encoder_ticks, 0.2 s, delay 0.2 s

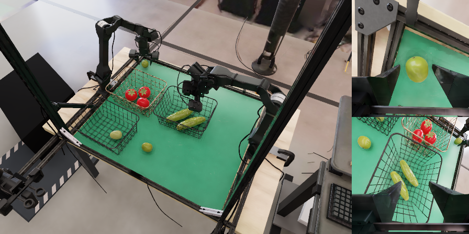R joints -5 90 77 -50 0 -29, 28 -80 194, 4 47 -88, 91 36 23, 60. L joints 72 107 65 -49 -1 -40, 297 368 26, -2 1 -100, 39 -92 -1, 70. Camera -688 -381 1093, 52 28 -81, 47 -88 0
1993,3069,2929,1478,2046,1723,60,2873,3271,2783,1491,2038,1591,70

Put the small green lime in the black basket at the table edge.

1993,3069,2929,1478,2046,1723,61,2873,3275,2778,1500,2038,1591,69
